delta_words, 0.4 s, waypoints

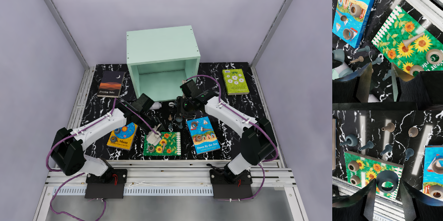R 51 815 445, -37 87 33, 93 35 12, 37. L -44 810 360, 67 71 -22, -67 44 -60, 31. Camera 957, -2 86 51, 100 2 0

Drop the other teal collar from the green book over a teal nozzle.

R right 13 down 31 away 4 tipaway 2 cw 1 tipright 21 close 13 L left 8 down 19 near 27 tipaway 11 cw 13 tipleft 16 close 1
